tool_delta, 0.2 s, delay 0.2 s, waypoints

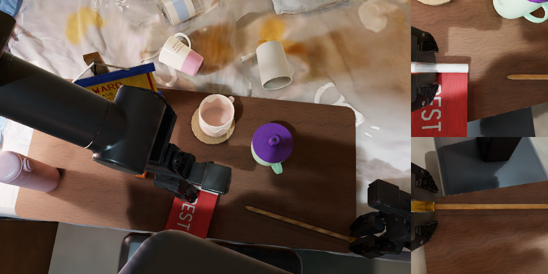R 339 812 -24, -38 90 -22, 27 34 90, 15. L -25 807 99, 26 96 -8, -28 -1 -96, 14. Camera 925, 0 97 26, 100 0 0

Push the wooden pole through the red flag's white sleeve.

R517500504501500499485 L514512502500500501486
